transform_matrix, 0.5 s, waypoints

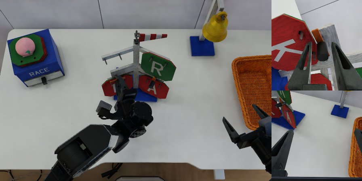R 259 -279 272, 89 36 -27, 37 -93 0, 96. L 414 79 155, 94 32 -13, 23 -32 92, 32. Camera 39 25 1035, 36 0 -93, -1 -100 0
right matrix: 0.251 0.373 0.893 0.259 0.102 -0.928 0.359 -0.279 0.963 0.001 -0.271 0.272; gripper: 0.096
left matrix: -0.257 0.234 0.938 0.414 0.890 -0.321 0.324 0.079 0.377 0.918 -0.125 0.155; gripper: 0.032

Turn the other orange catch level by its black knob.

right matrix: 0.251 0.371 0.894 0.259 0.101 -0.928 0.357 -0.279 0.963 0.001 -0.271 0.272; gripper: 0.097
left matrix: -0.191 0.221 0.956 0.372 0.881 -0.391 0.267 0.057 0.432 0.894 -0.120 0.157; gripper: 0.034
